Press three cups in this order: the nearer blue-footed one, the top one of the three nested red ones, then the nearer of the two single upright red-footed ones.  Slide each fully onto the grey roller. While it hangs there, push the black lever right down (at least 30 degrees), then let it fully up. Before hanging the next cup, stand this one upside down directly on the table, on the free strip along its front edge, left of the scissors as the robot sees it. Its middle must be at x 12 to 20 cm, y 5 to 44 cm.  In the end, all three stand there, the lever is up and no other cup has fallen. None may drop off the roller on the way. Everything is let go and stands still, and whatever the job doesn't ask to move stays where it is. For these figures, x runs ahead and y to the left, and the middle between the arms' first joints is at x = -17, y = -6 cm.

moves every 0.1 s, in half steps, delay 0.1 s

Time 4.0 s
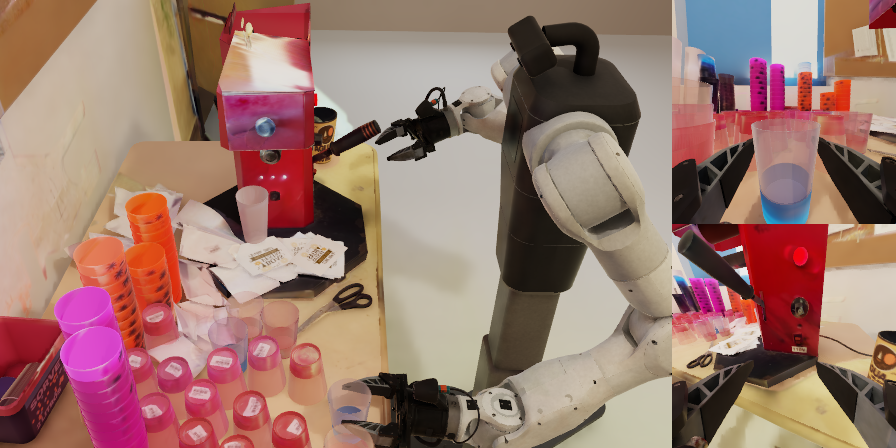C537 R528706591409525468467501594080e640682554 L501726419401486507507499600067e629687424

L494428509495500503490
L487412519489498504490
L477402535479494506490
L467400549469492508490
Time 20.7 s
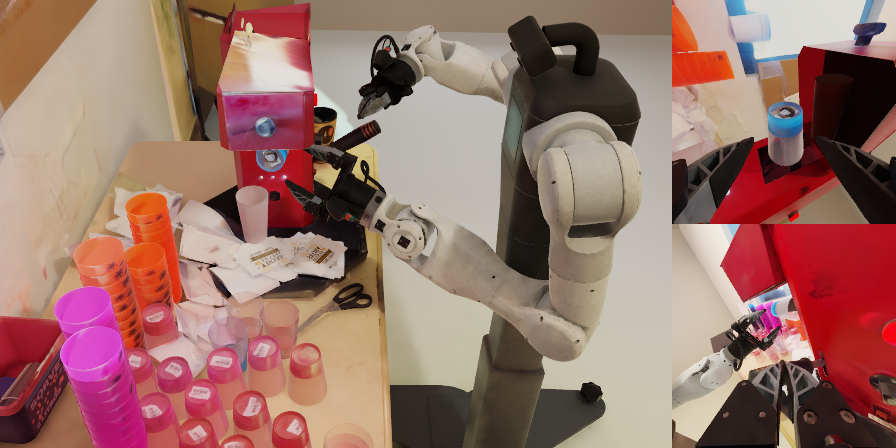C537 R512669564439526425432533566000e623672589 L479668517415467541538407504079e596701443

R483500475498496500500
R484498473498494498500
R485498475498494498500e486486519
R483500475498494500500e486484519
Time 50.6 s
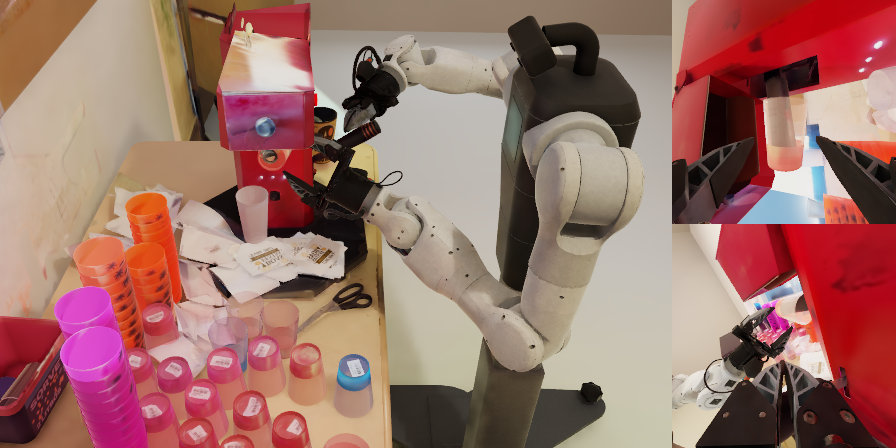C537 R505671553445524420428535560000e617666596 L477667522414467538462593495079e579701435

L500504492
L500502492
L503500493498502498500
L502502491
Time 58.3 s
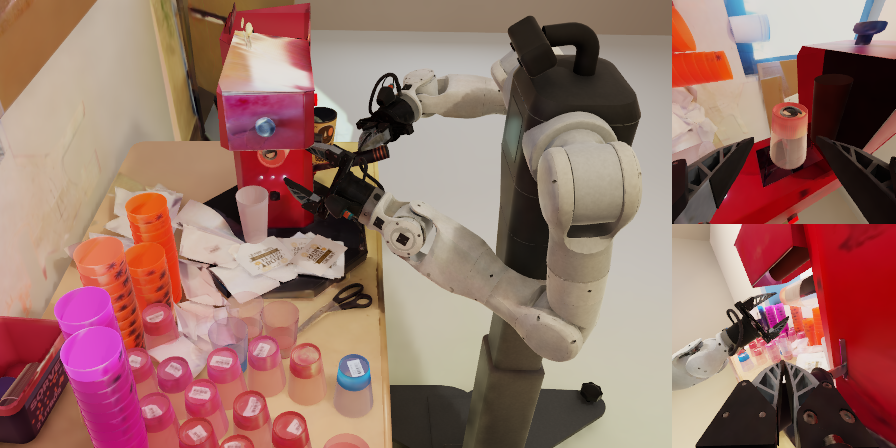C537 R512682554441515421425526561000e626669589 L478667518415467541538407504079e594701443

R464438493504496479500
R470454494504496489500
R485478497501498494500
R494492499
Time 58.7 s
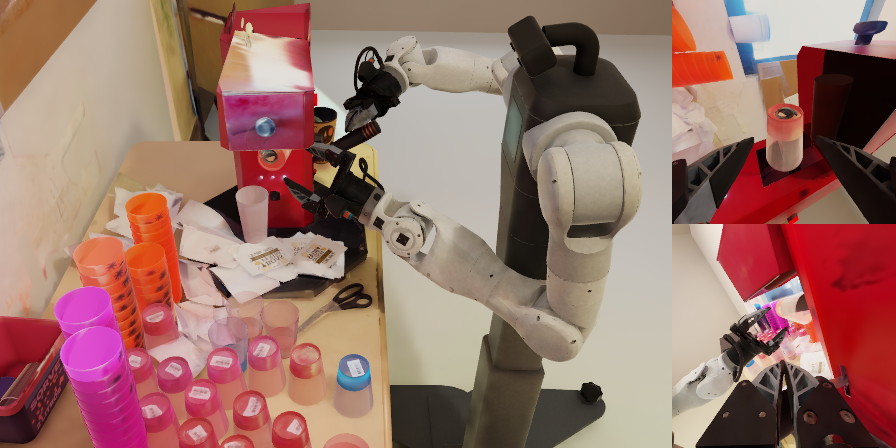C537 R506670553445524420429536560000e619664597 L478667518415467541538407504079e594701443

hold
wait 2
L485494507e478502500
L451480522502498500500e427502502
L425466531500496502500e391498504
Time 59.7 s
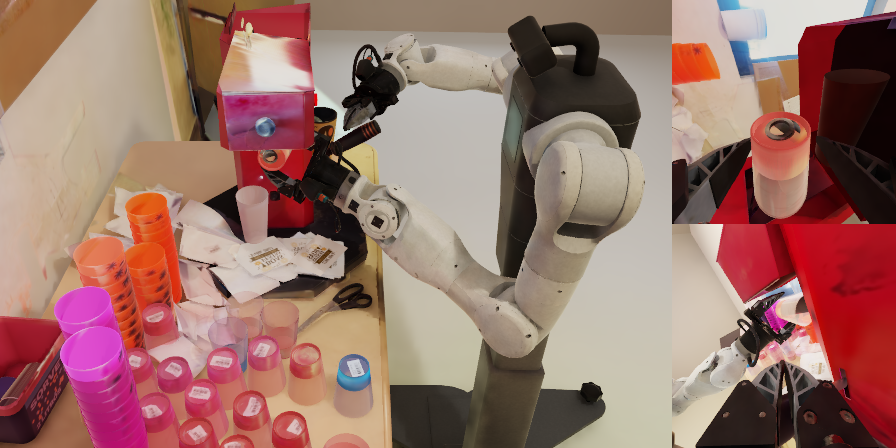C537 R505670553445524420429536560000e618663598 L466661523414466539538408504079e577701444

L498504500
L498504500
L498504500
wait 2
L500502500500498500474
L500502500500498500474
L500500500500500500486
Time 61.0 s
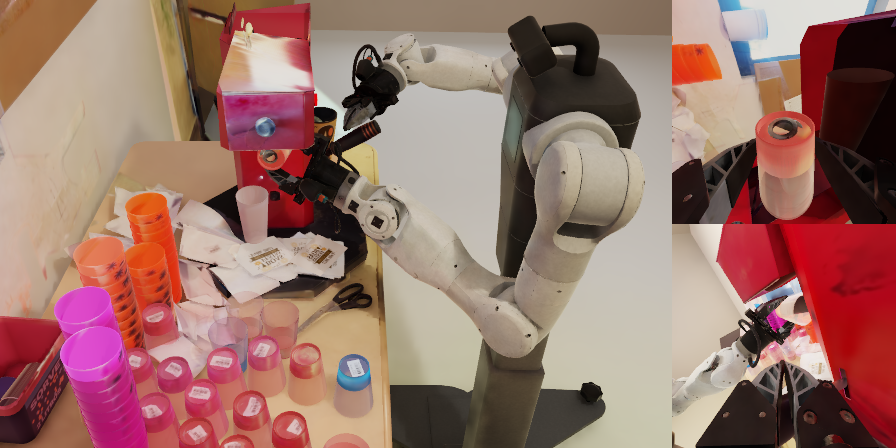C537 R505670553445524420429536560000e618663598 L466662523414467538538408505061e577701443

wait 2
L500500488e497500486
L497502456e489498447
L496500419501500504490e480492402
L498494396e475480375
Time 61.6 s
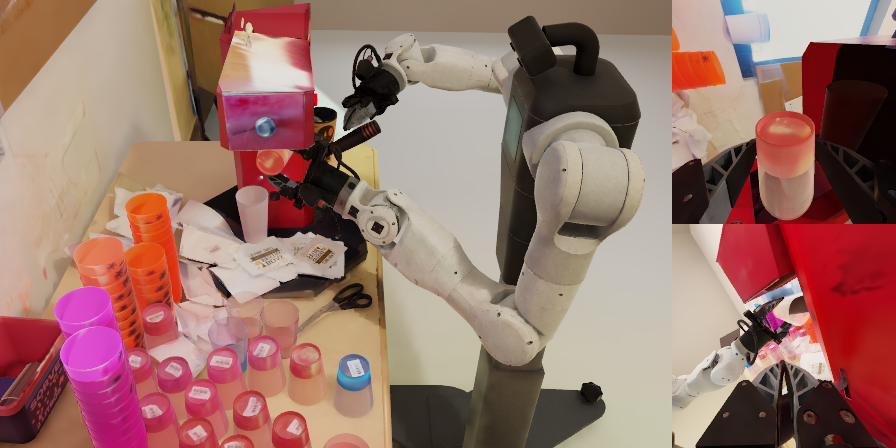C537 R505670553445524420429536560000e618663598 L465662517414467539537407504061e576700436

L500490398e476468372
L501486416498500500490e482462391
L502488449e488472431
L502492481e494486473
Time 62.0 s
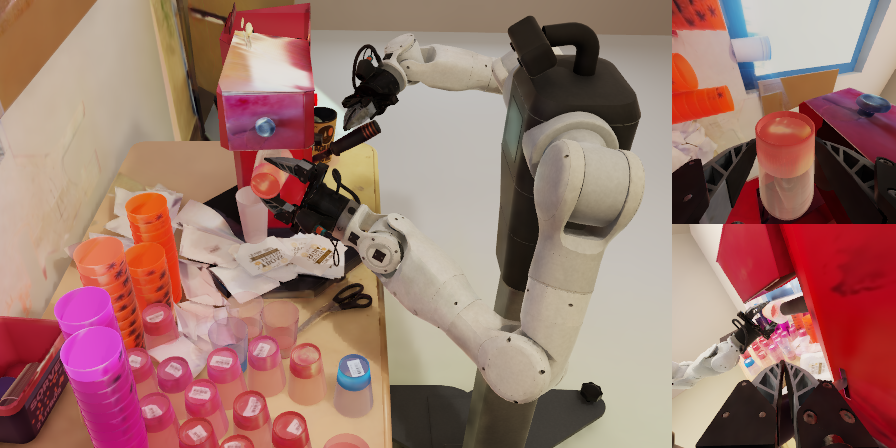C537 R505670553445524420429536560000e618663598 L465661498414467538537407504061e572695414

L501498496
hold
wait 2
L501498496e504500499
L503498485498496502490e516504501
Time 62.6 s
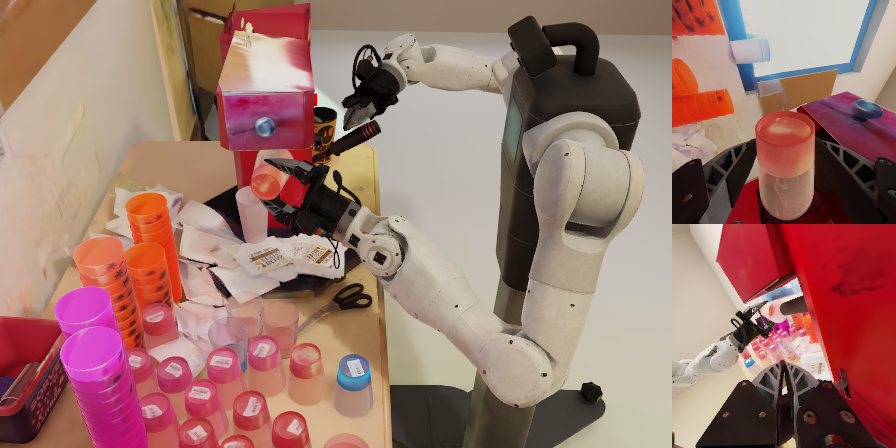C537 R505670553445524420429536560000e618663598 L465661496414467539538408504061e572693411

L506502468495490505490e535510503
L511508453493486505490e555514507
L514516438491484504490e571514508
L517526421486480503490e586512509
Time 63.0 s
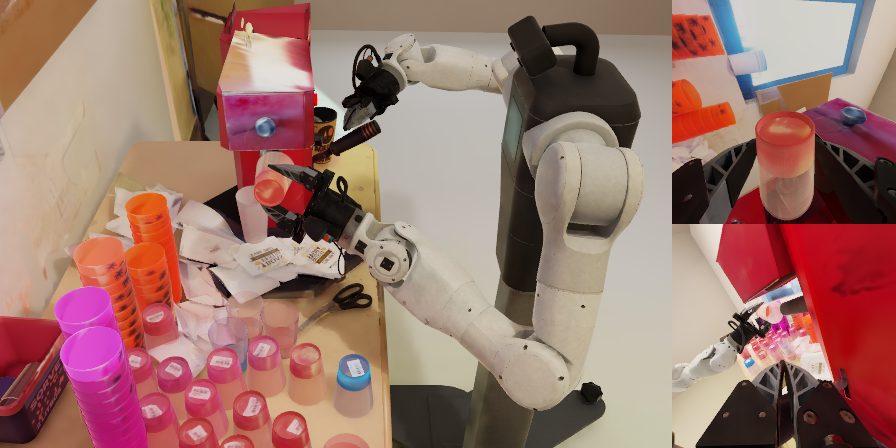C537 R505670553445524420429536560000e618663598 L467661489413464534542410512061e580695412

L522536408478476502490e598506511
L528550396471474500490e609498513
L534562385465472497490e617488513
L543576377456470493490e621476512
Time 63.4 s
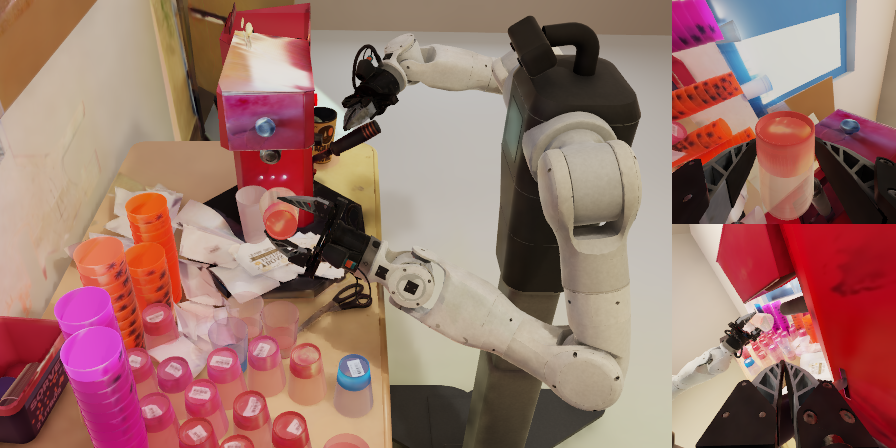C537 R505670553445524420429536560000e618663598 L472668471409468526540416536061e600695414

L554586373448470486490e621462512
L564592373443472481490e619450513
L574594371440476475490e613438514
L583592373437480472490e605430514
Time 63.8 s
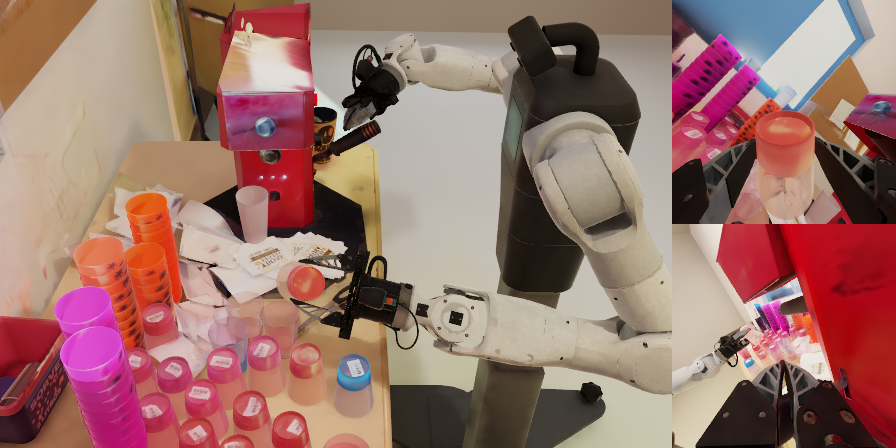C537 R505670553445524420429536560000e618663598 L484685446403485517523436573061e623687416

L587584376436482468490e594424512
L589576386440486467490e580422511
L589562394445490468490e567424511
L583550406451492469490e555430511
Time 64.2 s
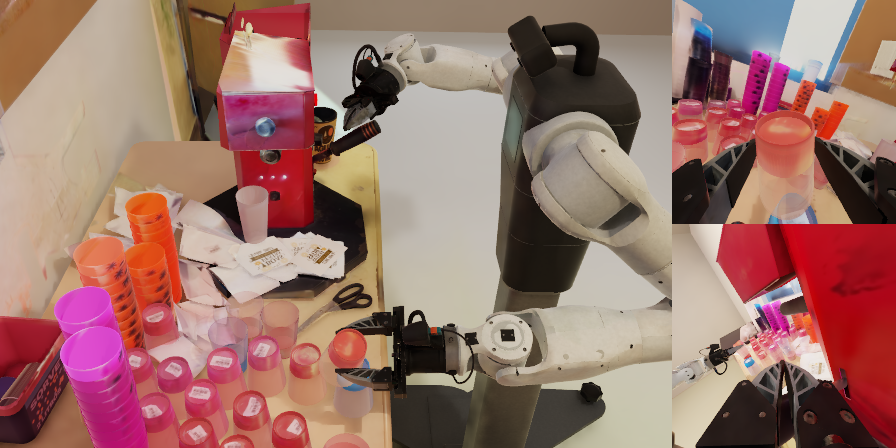C537 R505670553445524420429536560000e618663598 L501702422401512508504472596061e641673418

L570536423458494474490e540440508
L552524443469496480490e528456507
L532514465484498489490e515474505
L515504485493498495490e507488503
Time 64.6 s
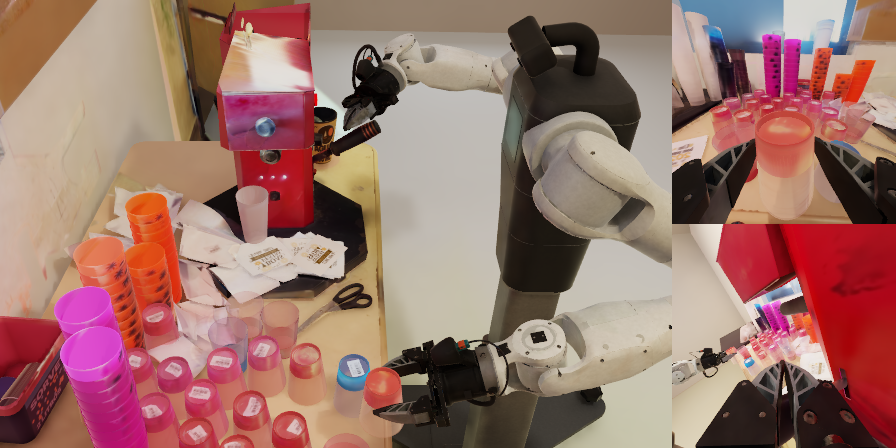C537 R505670553445524420429536560000e618663598 L513708409404529499499498600061e648662420

L505502493
L501500496
L501500496
L501500496
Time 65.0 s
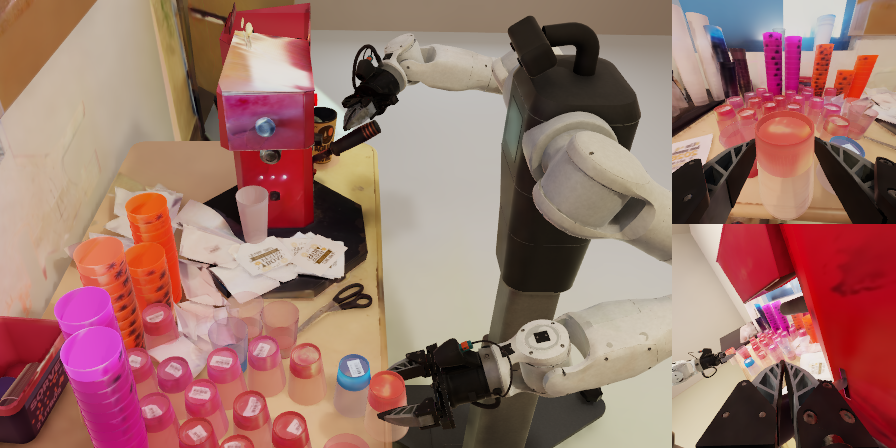C537 R505670553445524420429536560000e618663598 L514709408405530498498500600061e649661420

L501500496
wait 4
L496512501
L491522504
L487528507
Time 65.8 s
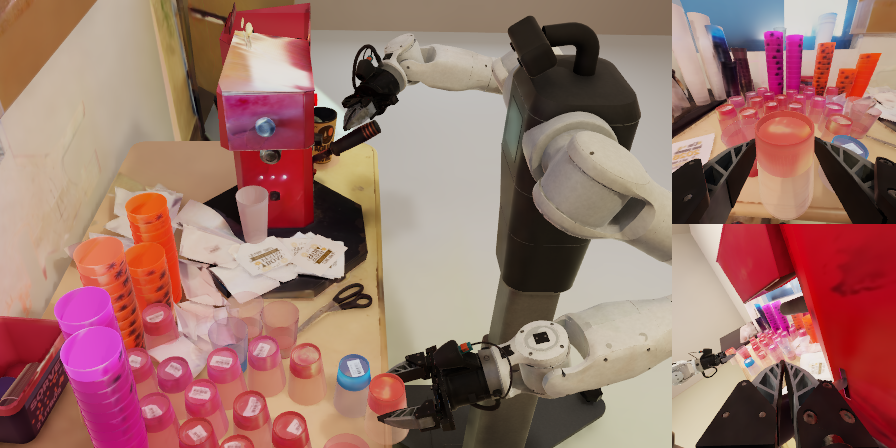C537 R505670553445524420429536560000e618663598 L514710407405531497498501600061e649662420

L485526507
L485526507
L484526509
L485524509
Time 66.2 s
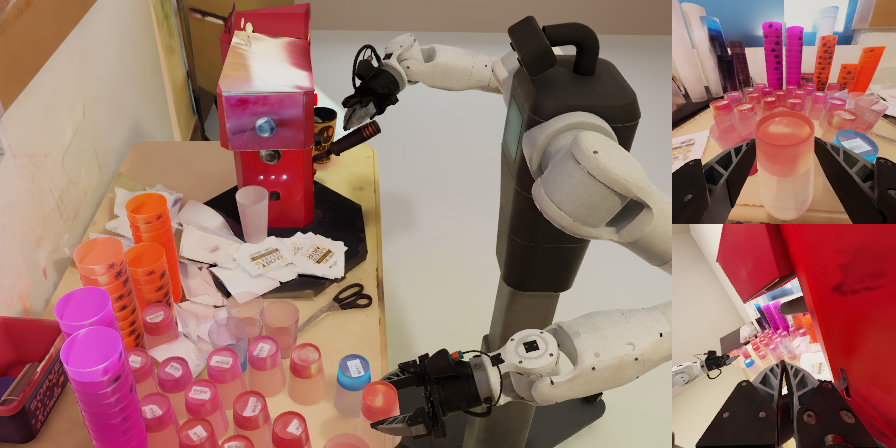C537 R505670553445524420429536560000e618663598 L511715408405531497497501600061e646666419

L485524507
L485526507
L485526507
L485526509
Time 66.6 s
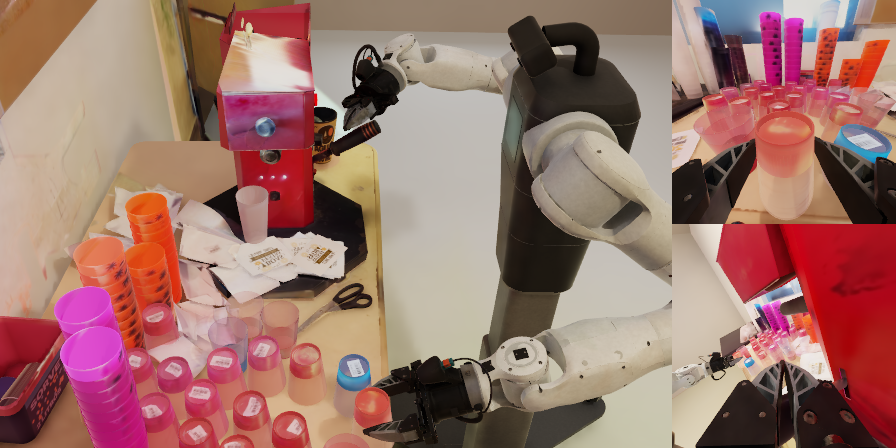C537 R505670553445524420429536560000e618663598 L509720409405531497497501600061e643670419

L485526507
L485526507
L485526507
L491522506
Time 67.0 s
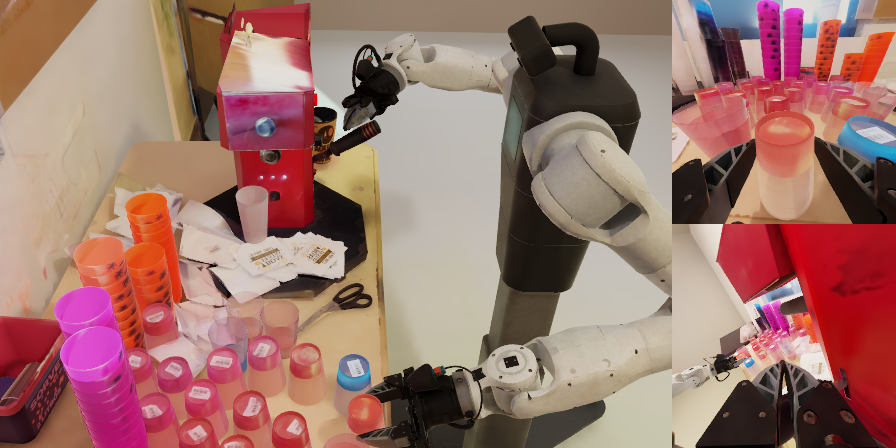C537 R505670553445524420429536560000e618663598 L506726410405531497497501600061e640674419

L495518505
L499512504502502500520
L499504504502502500520
L498500502500502500513
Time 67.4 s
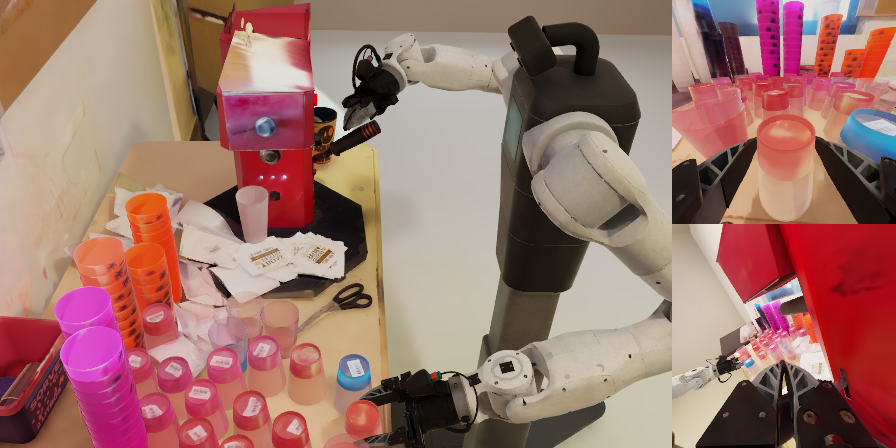C537 R505670553445524420429536560000e618663598 L506729410405531498498500600072e639676419

hold
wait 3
L498470502
L499438506
L501416514
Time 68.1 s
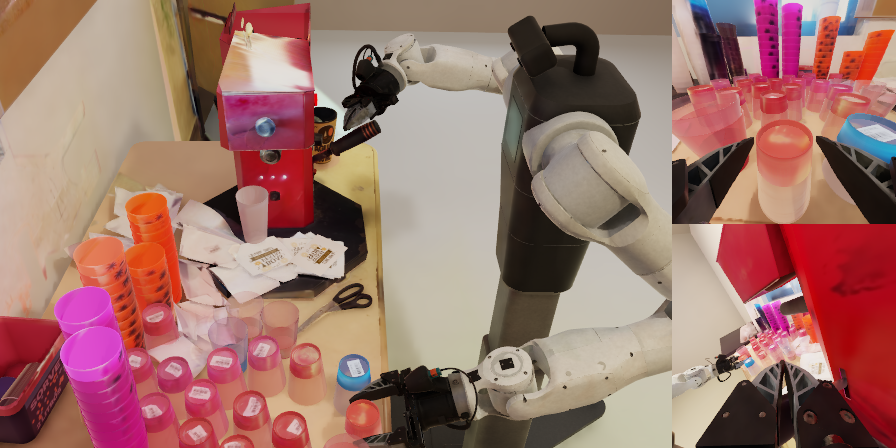C537 R505670553445524420429536560000e618663598 L505725411405531499498500600079e640674418

L502412522
L503414536
L503418546
L502454532
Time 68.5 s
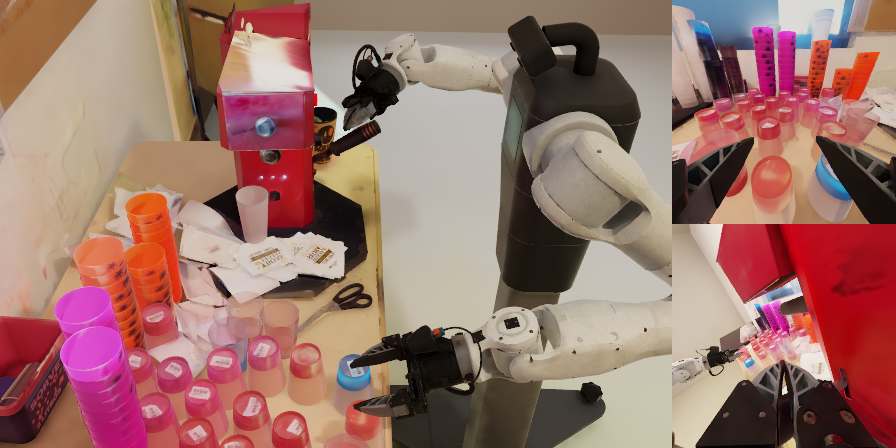C537 R505670553445524420429536560000e618663598 L506708416405531498498501600079e644670419

L500486512
hold
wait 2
L497504507502500502500e498504500
L485508526505502503500e487516495
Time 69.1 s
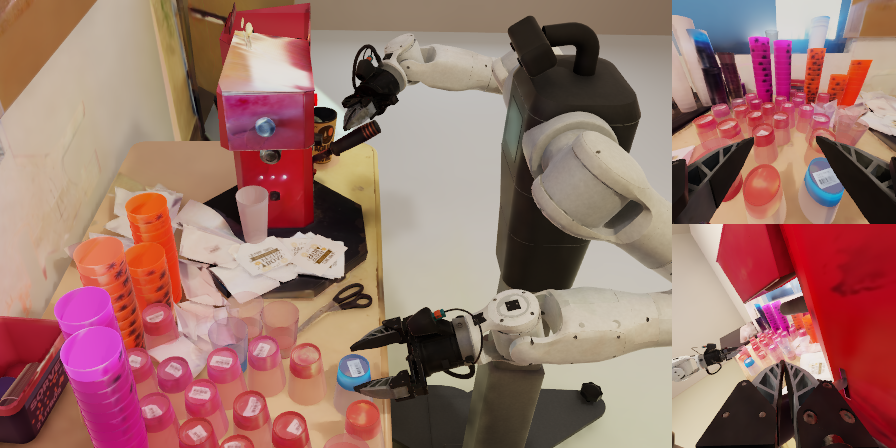C537 R505670553445524420429536560000e618663598 L506704419405530499499500600079e644669419

L469516551507504507500e471532487
L457520580508506509500e457544480
L454524605510510508500e444550475
L456522625508514509500e433552471
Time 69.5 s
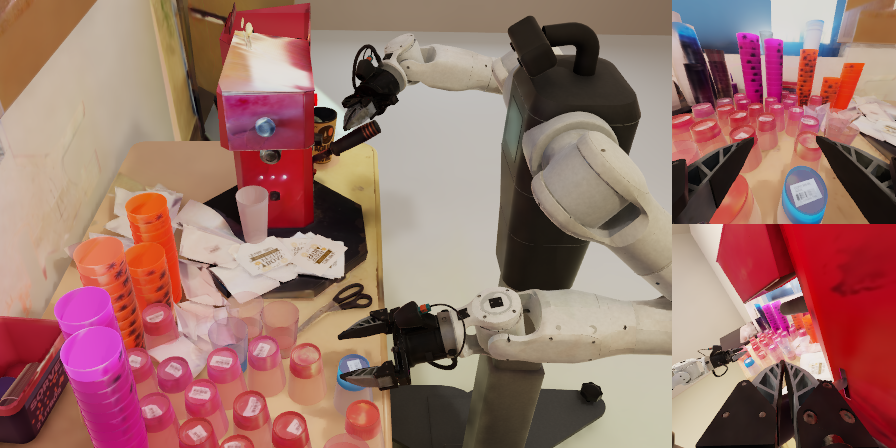C537 R505670553445524420429536560000e618663598 L499708431404526502501495600079e638676417

L461520632504516509500e425550470
L472518636502518510500e421544471
L485518627498520509500e423536471
L496518611493520507500e427528474
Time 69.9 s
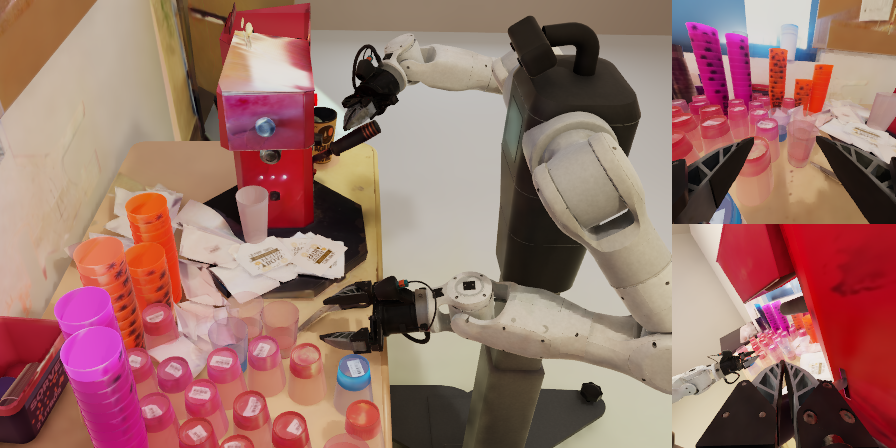C537 R505670553445524420429536560000e618663598 L493712457403520513512494599079e623685411

L501514587493516507500e438520478
L505512564493512505500e452514483
L504508538495508505500e469508490
L501504514e487502495
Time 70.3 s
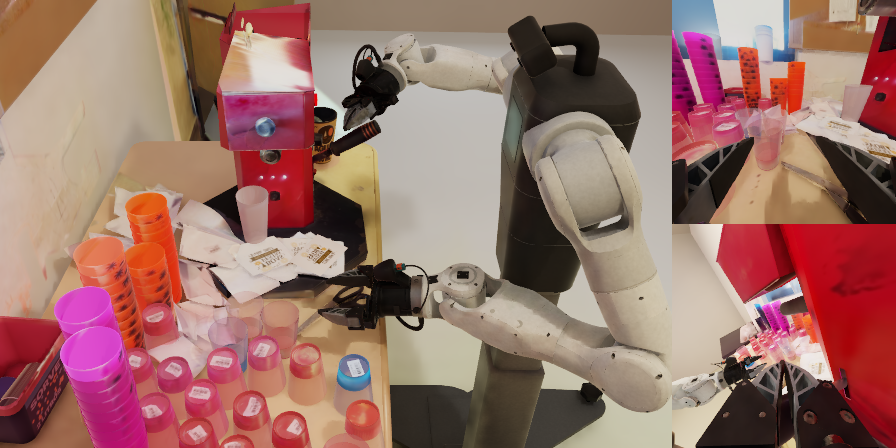C537 R505670553445524420429536560000e618663598 L493715473404517521521499598079e612689407

hold
hold
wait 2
L493504497500496500500e493506505
L475518489500486502500e477518517
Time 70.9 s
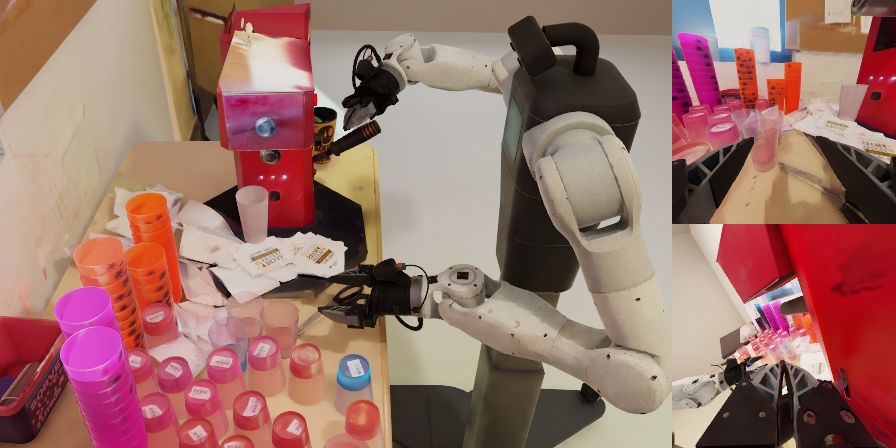C537 R505670553445524420429536560000e618663598 L493715474404516521522500598079e610690407

L454532483501474504500e454532534
L439540480502464508500e430540547
L431536483502462510500e413540554
L433530491498462513500e402534559
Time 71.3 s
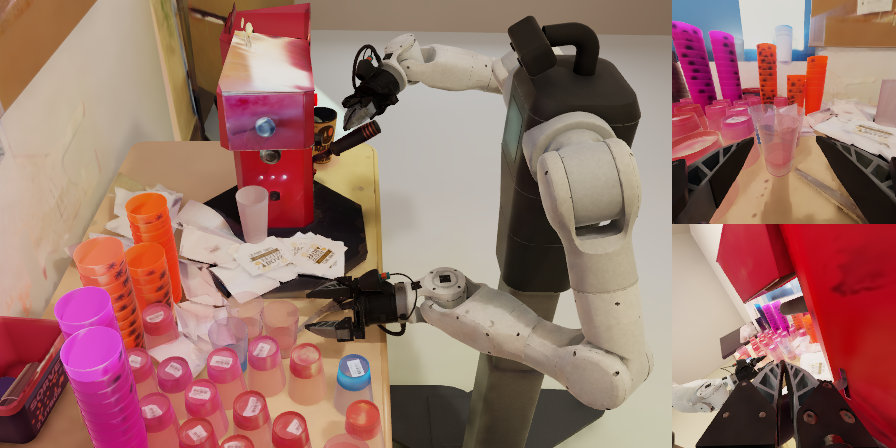C537 R505670553445524420429536560000e618663598 L483722468401512500499500600079e600695414

L436514495497464515500e400524559
L445502501496470513500e409512553
L457494500498478513500e427504541
L472492504500488508500e454500526
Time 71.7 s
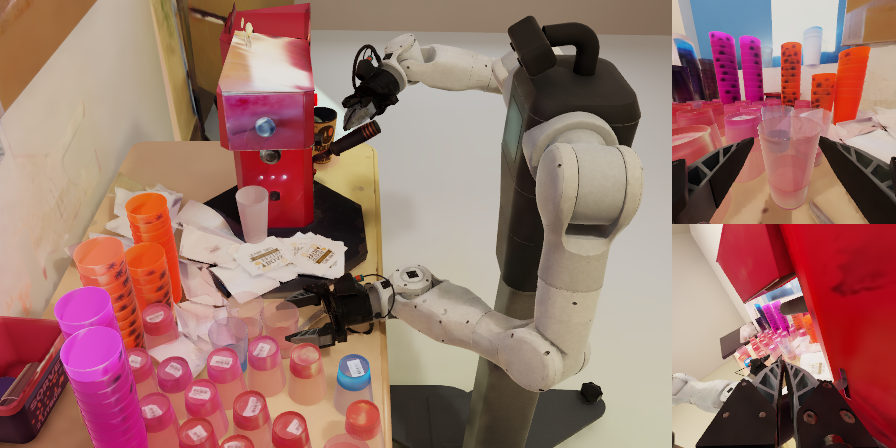C537 R505670553445524420429536560000e618663598 L472725465404503474474500597079e582700424

L488496502e480500510
L496498503
hold
hold
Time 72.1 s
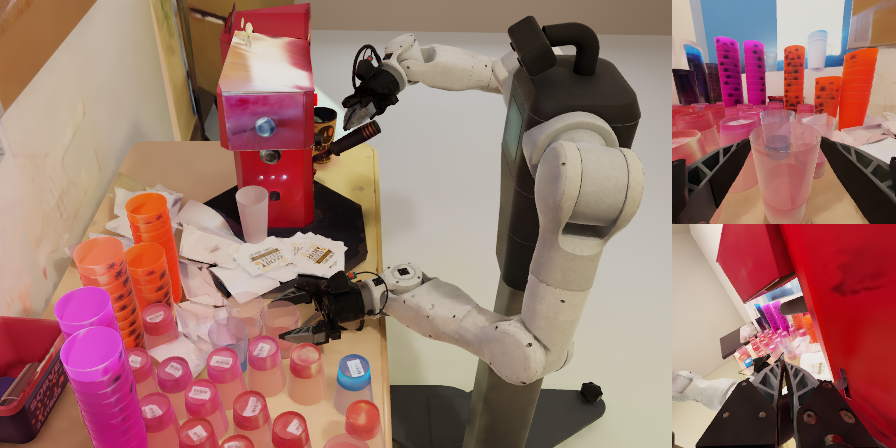C537 R505670553445524420429536560000e618663598 L470725465404500470470500596079e577700427

hold
L500500502500500500480
L500500502500500500480
L500500502500500500490
L500500502500500500492
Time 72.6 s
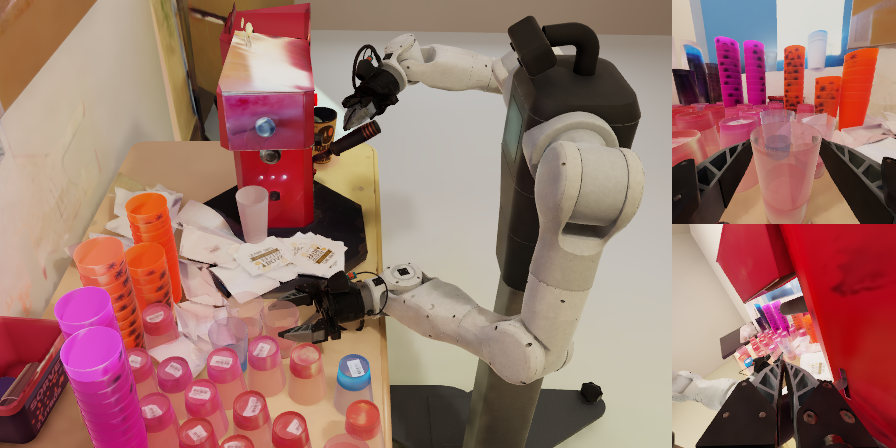C537 R505670553445524420429536560000e618663598 L470725466404500470470500596069e577699427

L500500502500500500492
L500500500500500500491
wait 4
L500480500
L500460500
L503440504496500501490
L505430505492500502490
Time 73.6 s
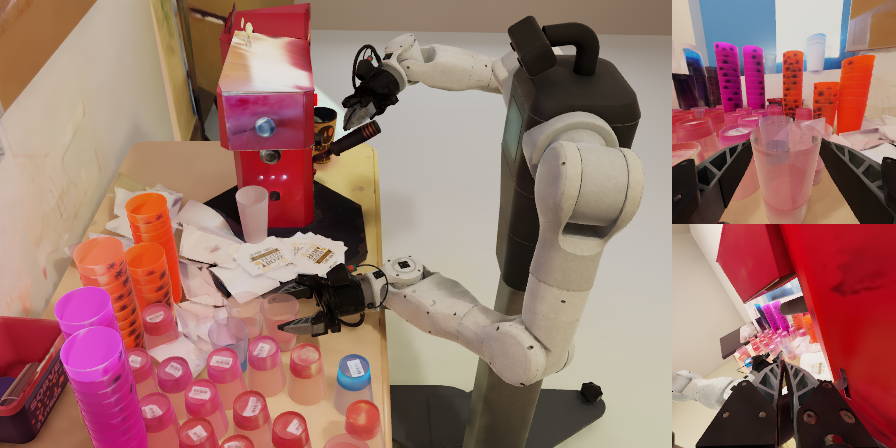C537 R505670553445524420429536560000e618663598 L470719466404500471471501596069e577699426

L503432514480500504490e512504508
L502442518468500504490e509504516
L500454520466500503490
L498452523464500503490
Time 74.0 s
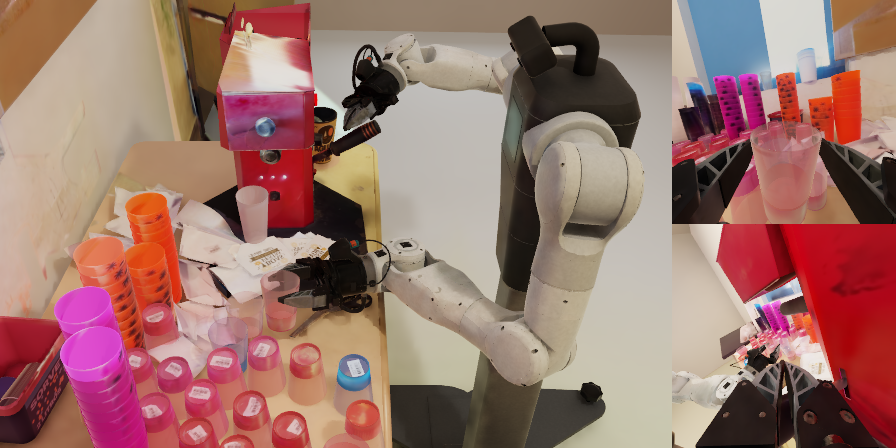C537 R505670553445524420429536560000e618663598 L470706469404493471471518594069e578700427

L498450529464500503490
L496450531466500505490e493502516
L495450534466502505490e493502516
L494458530466500503490
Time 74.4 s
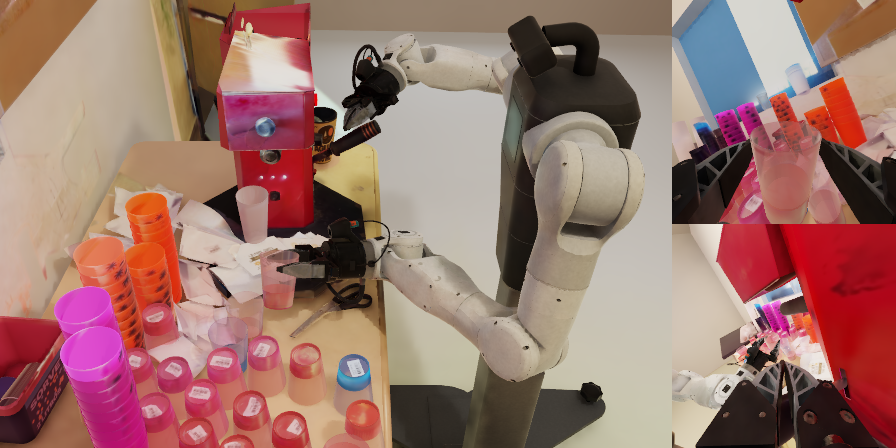C537 R505670553445524420429536560000e618663598 L470696475405483475470542586069e575699428

L494456532464500505490
L495456536464502503490
L493456536464502503490
L493454534464502505490
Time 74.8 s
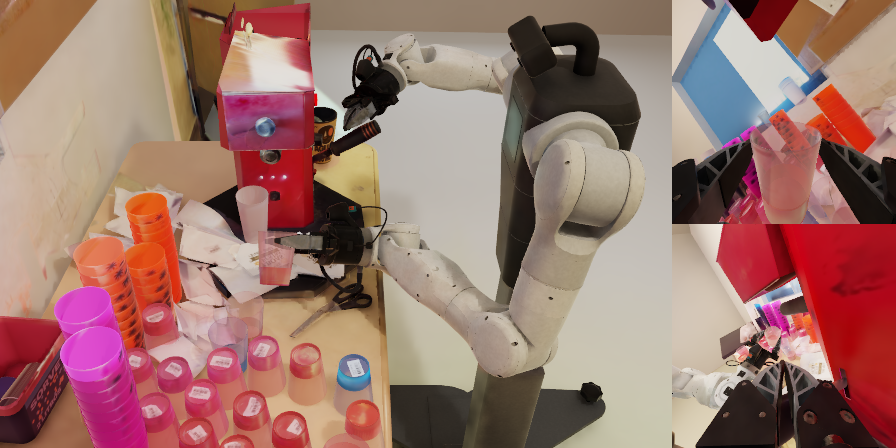C537 R505670553445524420429536560000e618663598 L469688482405475481469563571069e571698429

L493454534464502505490
L495454536464500505490
L493454536462500506490e469488496
L493456538462502504490
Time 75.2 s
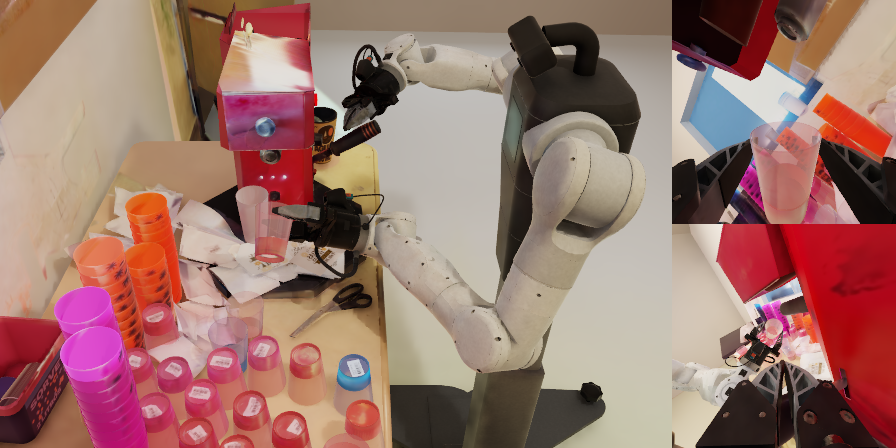C537 R505670553445524420429536560000e618663598 L467679490406468489467579551069e564696428

L493458534464500503490
L493454536464502505490
L493454538464502505490
L492460530466498503490
